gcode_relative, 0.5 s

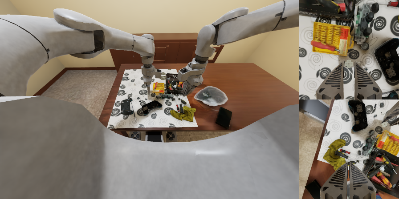R 167 -211 124, 0 0 -100, 94 34 0, 4. L 294 40 28, 0 0 -100, -100 -5 0, 40. Base. Head 0 51. Camera -237 25 560, 64 1 -77, 0 -100 -1

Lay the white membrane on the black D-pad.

T1 G91 G1 X0.0 Y0.0 Z0.0 A0.0 B0.0 C0.0 S5.1
T2 G91 G1 X-0.1 Y-1.5 Z-8.9 A0.0 B0.0 C0.0 S41.0
